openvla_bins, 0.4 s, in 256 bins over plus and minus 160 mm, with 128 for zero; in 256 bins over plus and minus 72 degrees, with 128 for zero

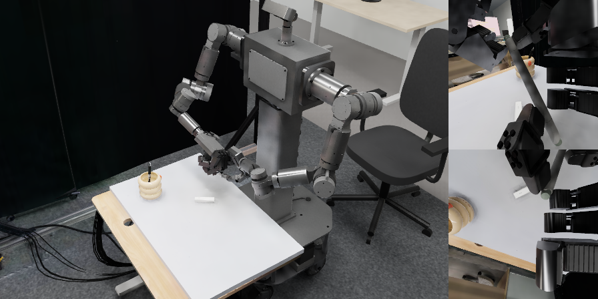R -71 83 1974, -34 82 46, -41 -57 72, 8, tips -63 -81 124, -61 -98 123, -33 -103 110, -5 -90 64. L -21 108 2044, -72 69 5, -49 -56 67, 17, tips -57 94 117, -56 113 112, -33 138 122, -11 105 33. Camera 1367, 0 -83 -56

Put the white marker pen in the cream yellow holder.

128 128 128 128 128 128 13 128 128 128 128 128 128 128 128 128 128 128 128 128 129 128 127 127 128 9 128 129 127 128 128 128 134 110 117 128 128 128
